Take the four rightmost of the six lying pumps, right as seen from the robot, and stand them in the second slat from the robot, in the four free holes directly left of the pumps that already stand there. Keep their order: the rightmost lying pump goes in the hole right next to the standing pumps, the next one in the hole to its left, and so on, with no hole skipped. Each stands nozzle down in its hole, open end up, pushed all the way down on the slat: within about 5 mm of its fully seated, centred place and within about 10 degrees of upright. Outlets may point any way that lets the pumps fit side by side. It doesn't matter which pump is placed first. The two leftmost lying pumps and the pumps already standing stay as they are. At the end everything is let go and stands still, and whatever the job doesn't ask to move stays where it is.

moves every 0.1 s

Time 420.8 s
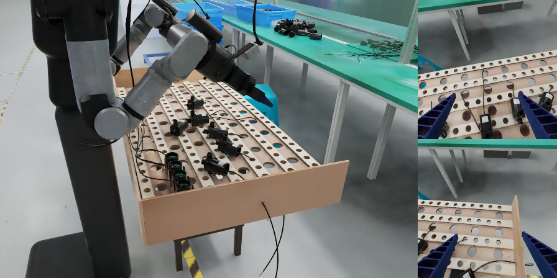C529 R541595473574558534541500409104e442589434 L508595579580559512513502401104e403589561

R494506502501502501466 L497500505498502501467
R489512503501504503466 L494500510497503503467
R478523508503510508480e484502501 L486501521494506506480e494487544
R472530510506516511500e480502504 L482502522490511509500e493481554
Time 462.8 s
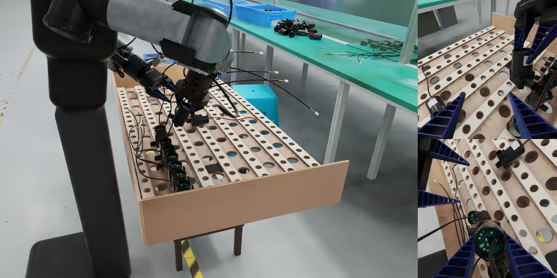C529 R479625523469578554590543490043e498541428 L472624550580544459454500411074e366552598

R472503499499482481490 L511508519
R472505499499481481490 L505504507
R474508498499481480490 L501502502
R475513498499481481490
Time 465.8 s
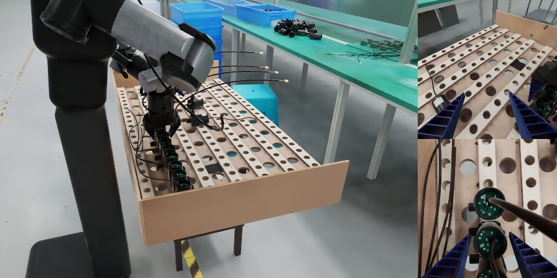C529 R459653523488591540595500530063e491558444 L474625553580544459455500411074e367553598

R504479491
R507464486
R508453481
R506461486
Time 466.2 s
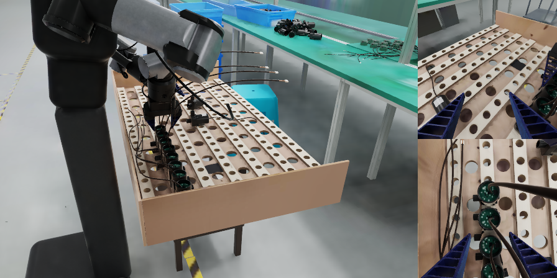C529 R461639516488591540596500529063e496549437 L474625553580544459455500411074e367553598

R503475492e504489486
R502488496e500497491
R501496499
hold
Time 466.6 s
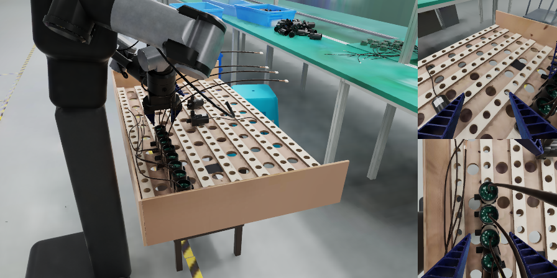C529 R461634514488591540595500530063e497546434 L474625553580544459455500411074e367553598

hold
hold
hold
hold
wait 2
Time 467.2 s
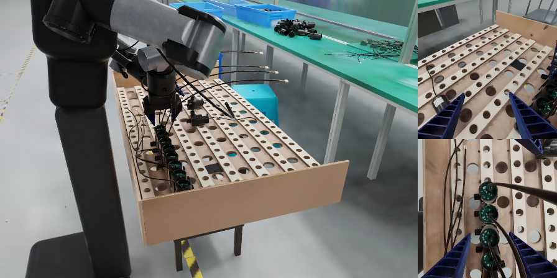C529 R461634514488591540595500530063e497546434 L474625553580544459455500411074e367553598

hold
hold
hold
hold
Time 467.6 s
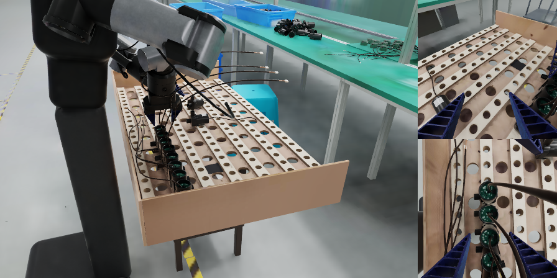C529 R461634514488591540595500530063e497546434 L474625553580544459455500411074e367553598

hold
hold
